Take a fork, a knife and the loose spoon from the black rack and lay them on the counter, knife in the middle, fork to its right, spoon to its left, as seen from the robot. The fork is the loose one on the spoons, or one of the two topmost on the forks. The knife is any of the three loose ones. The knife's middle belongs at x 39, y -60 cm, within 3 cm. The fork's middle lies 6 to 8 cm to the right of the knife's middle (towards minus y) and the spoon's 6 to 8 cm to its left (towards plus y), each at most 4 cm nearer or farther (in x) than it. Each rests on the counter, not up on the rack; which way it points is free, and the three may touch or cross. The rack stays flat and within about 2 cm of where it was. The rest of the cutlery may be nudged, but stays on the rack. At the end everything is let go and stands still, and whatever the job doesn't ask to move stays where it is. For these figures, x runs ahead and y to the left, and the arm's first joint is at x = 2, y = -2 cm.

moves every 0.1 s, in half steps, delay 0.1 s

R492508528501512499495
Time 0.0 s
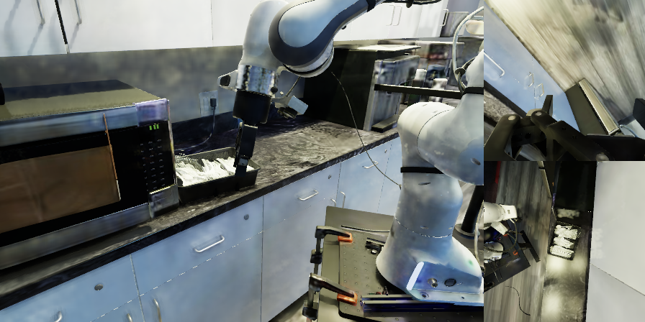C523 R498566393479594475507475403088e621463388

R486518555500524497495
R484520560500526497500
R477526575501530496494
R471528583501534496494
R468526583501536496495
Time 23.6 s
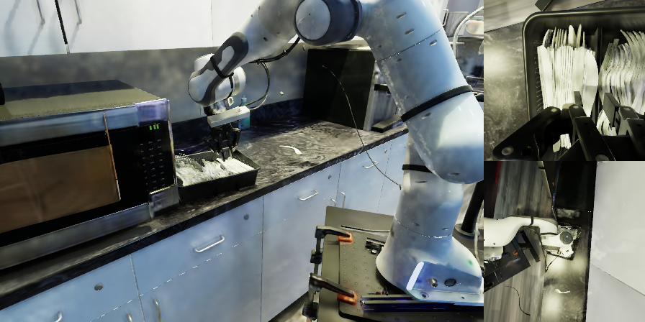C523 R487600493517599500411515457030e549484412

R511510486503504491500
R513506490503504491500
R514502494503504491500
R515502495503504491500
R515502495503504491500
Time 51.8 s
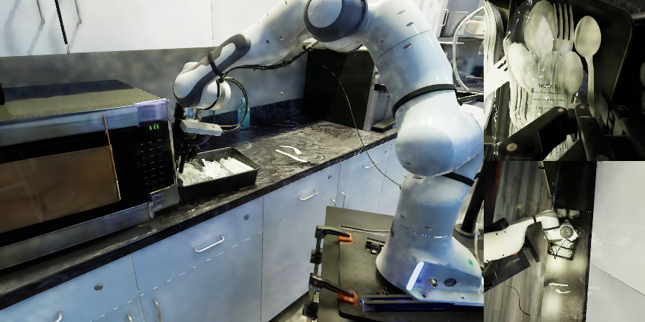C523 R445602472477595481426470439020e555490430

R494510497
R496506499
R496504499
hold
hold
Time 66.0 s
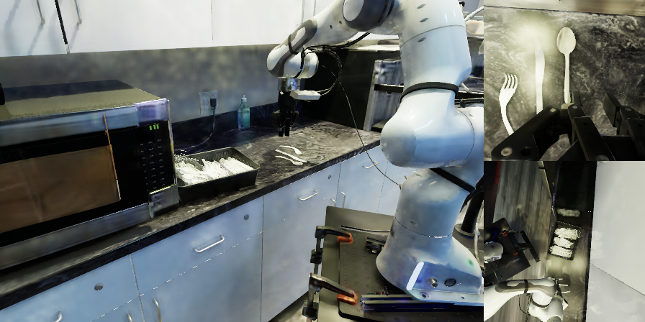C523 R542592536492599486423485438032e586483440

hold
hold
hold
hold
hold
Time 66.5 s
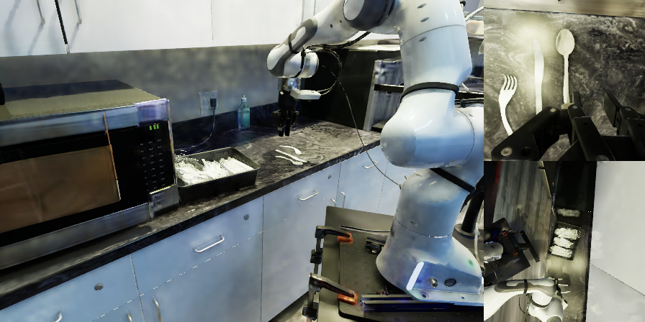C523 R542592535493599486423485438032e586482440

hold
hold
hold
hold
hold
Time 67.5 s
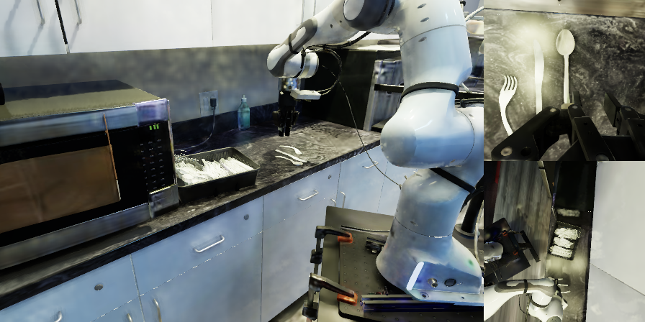C523 R543592535493599486423485438032e586482440

done
